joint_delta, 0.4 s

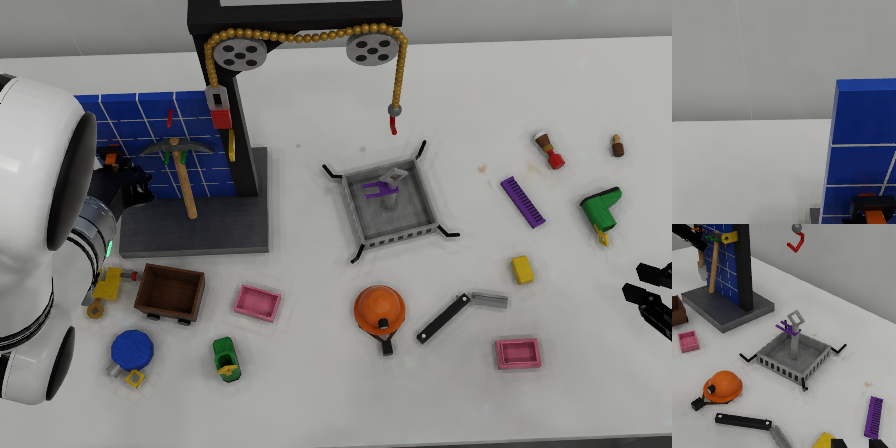R joints -11 79 71 89 -63 40 -90, 305 -240 143, 55 59 -59, 73 -68 0, 18. L joints -92 -102 61 -92 2 56 -21, 462 250 121, 73 0 -69, 0 -100 1, 8. Camera 102 53 794, 39 -2 -92, -6 -100 0

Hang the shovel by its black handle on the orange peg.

L510485502506485518507513
